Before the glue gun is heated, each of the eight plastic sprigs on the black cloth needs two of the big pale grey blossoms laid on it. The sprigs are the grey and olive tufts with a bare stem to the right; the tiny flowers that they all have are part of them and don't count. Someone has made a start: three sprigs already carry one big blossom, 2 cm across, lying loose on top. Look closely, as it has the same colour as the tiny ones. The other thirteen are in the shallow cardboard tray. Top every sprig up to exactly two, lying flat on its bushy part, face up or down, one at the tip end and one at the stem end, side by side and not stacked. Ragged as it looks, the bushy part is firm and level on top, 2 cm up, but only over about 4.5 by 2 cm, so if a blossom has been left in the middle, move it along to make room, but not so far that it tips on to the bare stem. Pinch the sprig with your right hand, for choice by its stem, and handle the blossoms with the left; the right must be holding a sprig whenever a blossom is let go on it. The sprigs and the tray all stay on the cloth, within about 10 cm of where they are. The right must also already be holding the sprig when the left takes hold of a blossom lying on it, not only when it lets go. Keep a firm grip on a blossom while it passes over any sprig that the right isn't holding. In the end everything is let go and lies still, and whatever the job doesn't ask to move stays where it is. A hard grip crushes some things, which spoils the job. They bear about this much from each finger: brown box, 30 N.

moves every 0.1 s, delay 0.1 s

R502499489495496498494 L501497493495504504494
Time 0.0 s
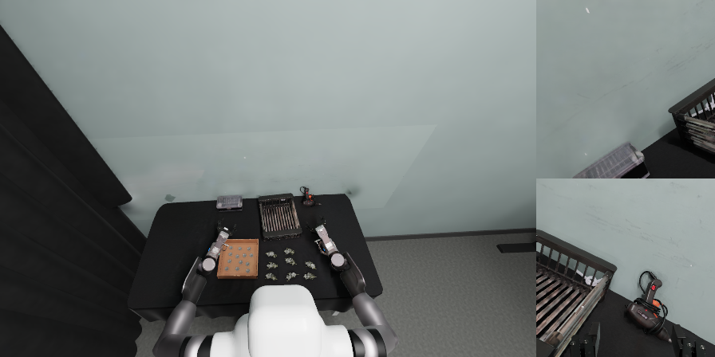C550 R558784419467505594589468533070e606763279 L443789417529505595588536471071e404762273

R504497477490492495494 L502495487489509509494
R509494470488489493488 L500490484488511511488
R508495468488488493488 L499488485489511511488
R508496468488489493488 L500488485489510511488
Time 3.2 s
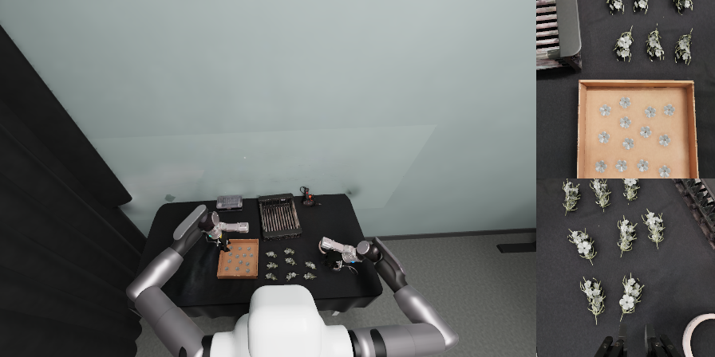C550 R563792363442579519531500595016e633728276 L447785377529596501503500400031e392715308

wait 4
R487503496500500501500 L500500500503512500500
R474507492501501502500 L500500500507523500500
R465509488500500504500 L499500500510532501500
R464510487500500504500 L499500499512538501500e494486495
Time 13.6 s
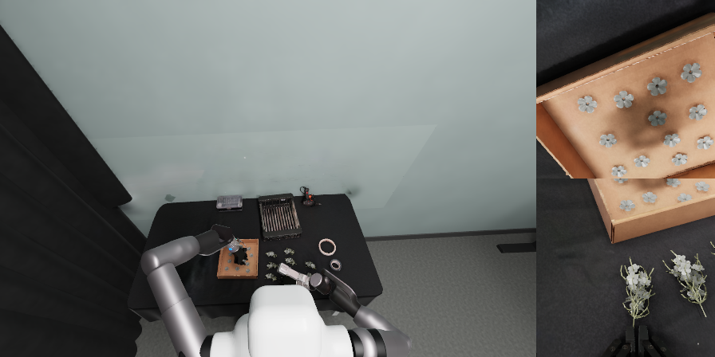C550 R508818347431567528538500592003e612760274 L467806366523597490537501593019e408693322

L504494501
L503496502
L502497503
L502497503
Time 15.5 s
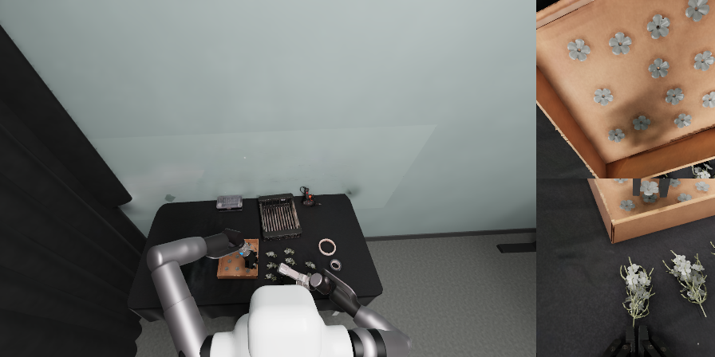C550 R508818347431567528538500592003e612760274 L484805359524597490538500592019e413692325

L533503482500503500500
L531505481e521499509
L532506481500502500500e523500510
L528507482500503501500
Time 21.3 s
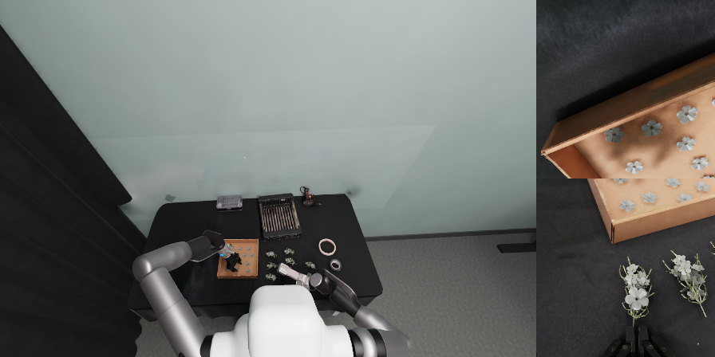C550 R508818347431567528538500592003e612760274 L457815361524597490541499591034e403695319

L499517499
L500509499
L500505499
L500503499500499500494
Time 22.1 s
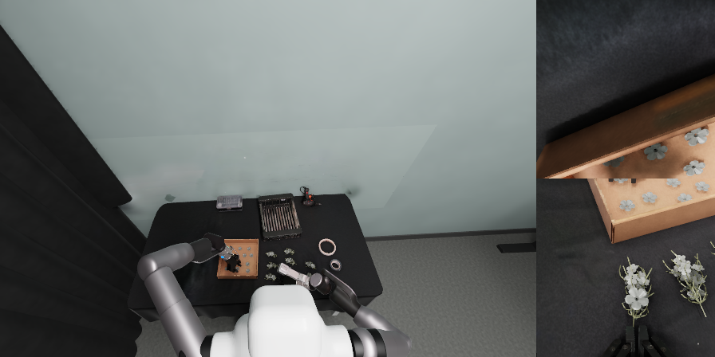C550 R508818347431567528538500592003e612760274 L457819362524597490541499591021e404699320

L499502497499500500489
L500493497499500500490
L500484497499500501494
L509473498500500500494
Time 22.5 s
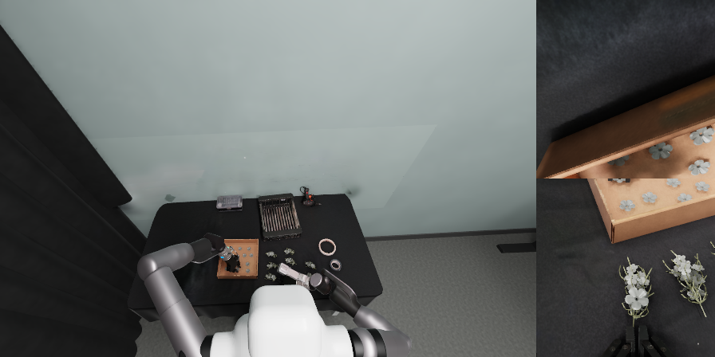C550 R508818347431567528538500592003e612760274 L457817360523597489541501591019e404697320

L517467498501500500494
L520469497501500499504
L520474498
L511486499
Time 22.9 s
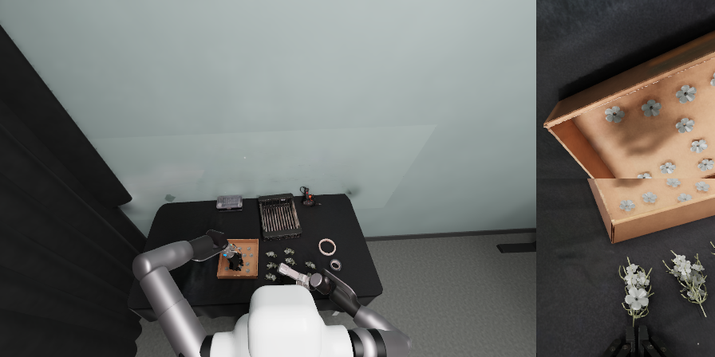C550 R508818347431567528538500592003e612760274 L463806359524597489541500591019e403692318

L505494501
L501498501
L501498501
L501498501
L501498501
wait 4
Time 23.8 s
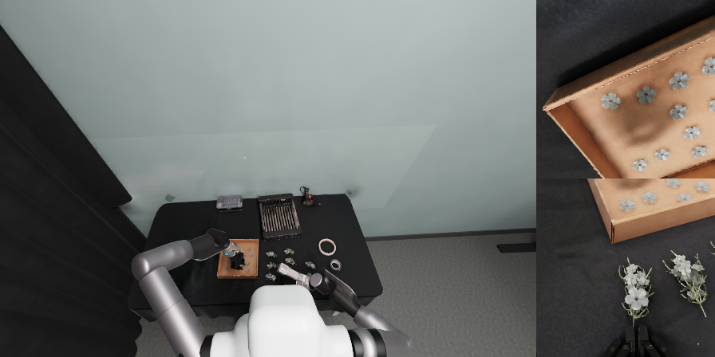C550 R508818347431567528538500592003e612760274 L464805359524597489541500591019e404690319

hold
L513501496
L526502493
L536503490
L536504490
L537504489
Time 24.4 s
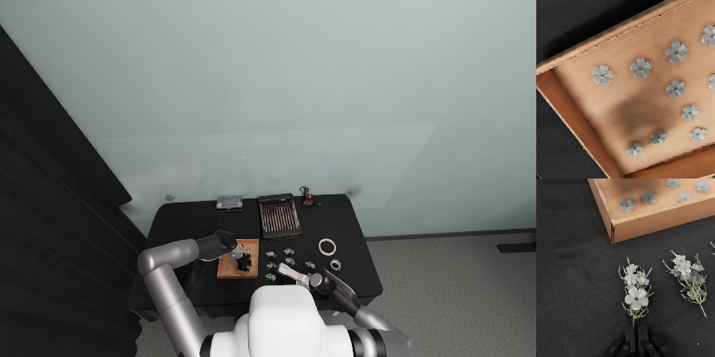C550 R508818347431567528538500592003e612760274 L476805357524597490540500591019e408691322

L522503493
L522504493
L528505493
L537505490
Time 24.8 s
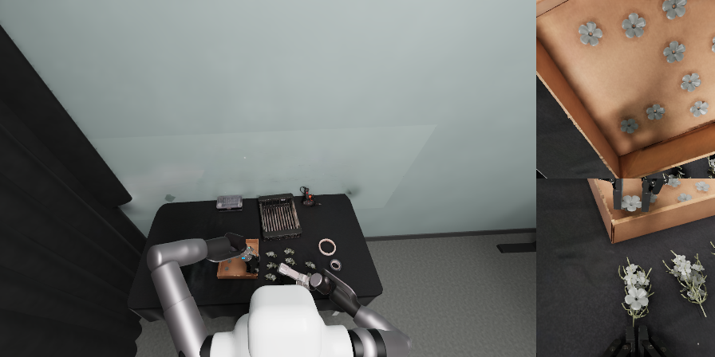C550 R508818347431567528538500592003e612760274 L487806354524597490540500591019e414692325

L524504492e517500508
L520510493e517503508
L521516494
L517517494
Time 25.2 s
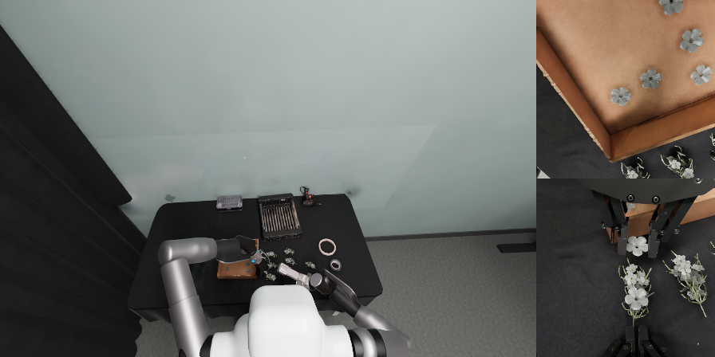C550 R508818347431567528538500592003e612760274 L497810351524597490541500591019e420694329

L508514496
L501509500
L500505501
L499503502
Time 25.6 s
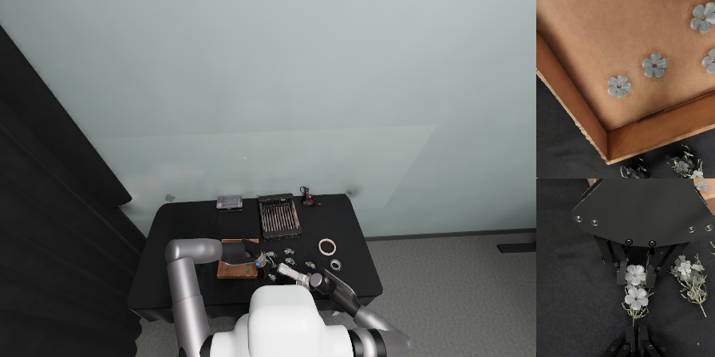C550 R508818347431567528538500592003e612760274 L499813350524596489541500591019e423696330

L499502501
L499502500500500500514
L499503500500500500512
L499502501500500500509
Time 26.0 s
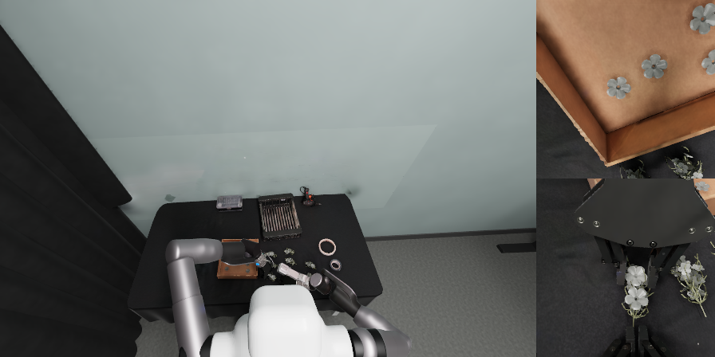C550 R508818347431567528538500592003e612760274 L499813350524596489541500591029e423697331

hold
L500499500
hold
L494488503
L488476507
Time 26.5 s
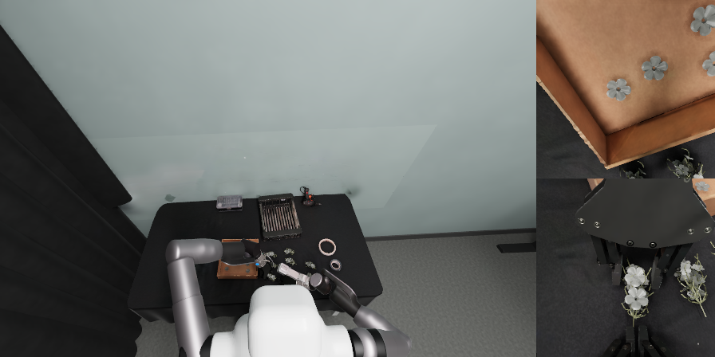C550 R508818347431567528538500592003e612760274 L498812350524596489541501591030e422695330

L477472516
L470475520
L478486515
L492494507
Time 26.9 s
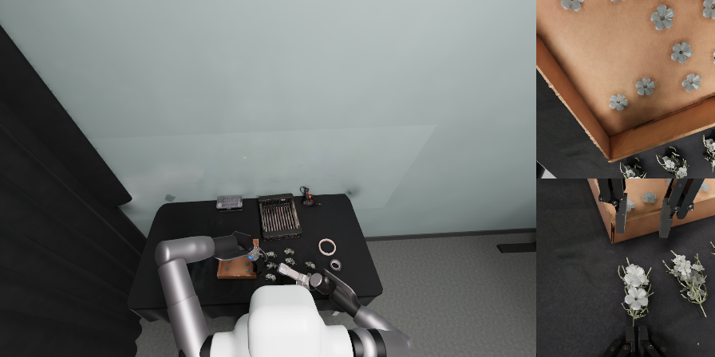C550 R508818347431567528538500592003e612760274 L489803356524596489541500591030e417690327

hold
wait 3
R500499500500500500514 L485497502500496500505
R500499500500500500513 L470495505500491500505
R500499500500500500510 L475497505500493501500
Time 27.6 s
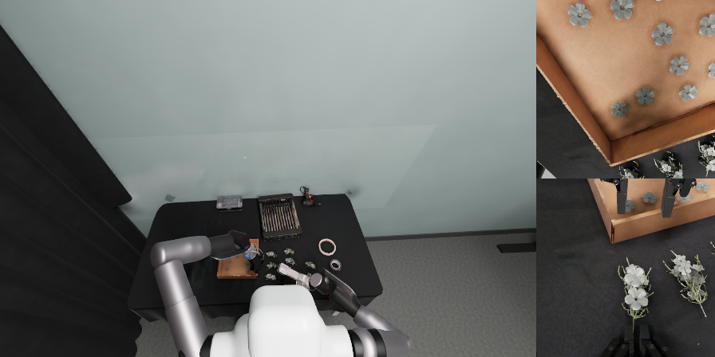C550 R508818347431567528538500592014e612760274 L484802357524596490536500593034e413689324

R501499500 L477496504500493500500
R501498500 L471495504500492500500
R503488499 L465495506500490500500
R504478498 L469495505501491500500e474503481
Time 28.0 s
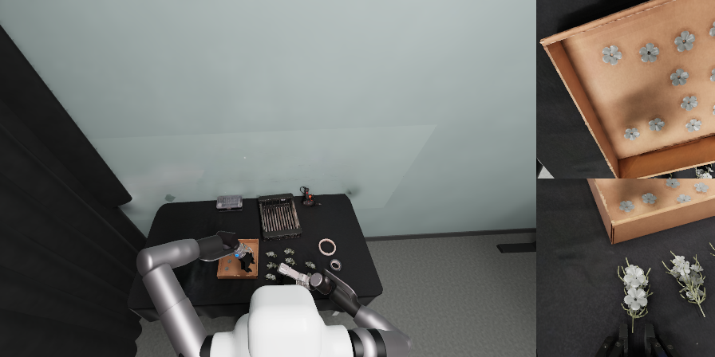C550 R508816347431567528538501592015e613759275 L473801358525597493526500597034e405688319

R506476504501496500500 L473495504500492500500e477505482
R507480509500491500500 L477495504500493499500
R508487518501491499500 L479497504500494500500
R507494523502492499500 L479498503500494500500
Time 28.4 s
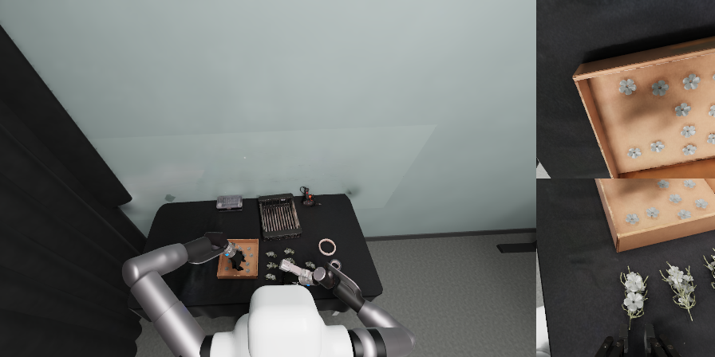C550 R510808350429567521529501596015e615756279 L463799360526596496516500599034e397689312

R505500521501493500500 L482500503500495500500
R505500520500494500500 L483502503500495500500
R504501517500494499500 L486503503500497501500e491508492
R503500516501495499500 L487504503e492509493
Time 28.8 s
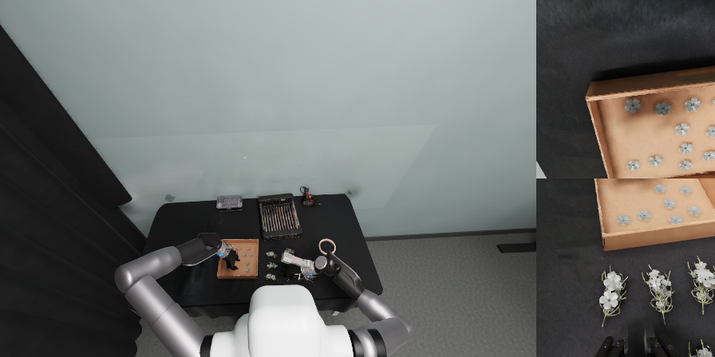C550 R512808357427567514519501598015e614754287 L456799360525597497511500599034e394690309

R502500514501495500500 L491506502
R502500512500496500500 L492506501
R502501508 L494505500
R501500507501498500500 L495505500
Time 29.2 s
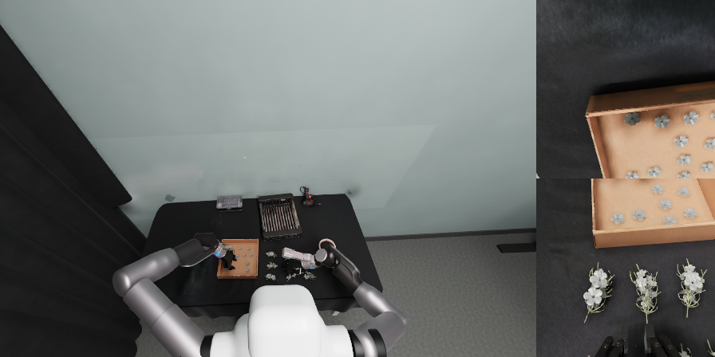C550 R513808361427567511515501599015e612754292 L453801361525597497510500599034e392692308

R501501506500497500500 L495505501
R501500506 L495504501
R501500507501497500500 L497503501
R501501506501496500500 L498502500
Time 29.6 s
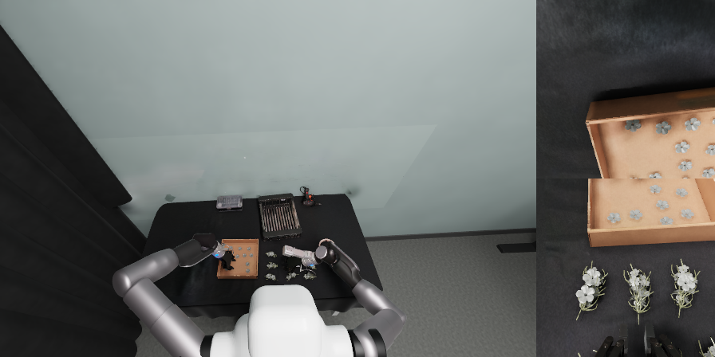C550 R514808363426567508511500599015e611754294 L452802361525597497510500599034e392692308

R501501505
R500500502
hold
hold
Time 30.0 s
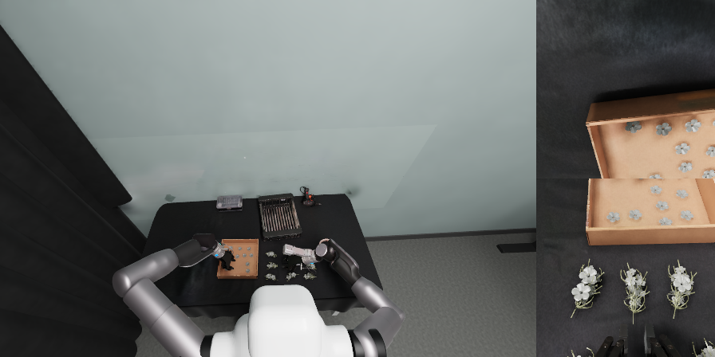C550 R514808364426567507509500600015e610754295 L452802361525597497510500599034e392693308

R497506501 L493508501500499500500
R495511501 L487515501
R494512501 L481524501
R495511501 L478528501
R497508500 L483522500
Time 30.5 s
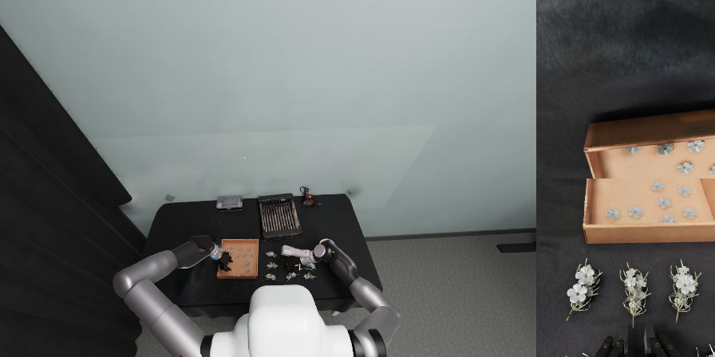C550 R512812365426567507509500600015e608755296 L446810362526597498510500600034e392696308

R498507500 L490519500
R498509500 L494519501
R497510499 L496517500
R498510499 L499512499
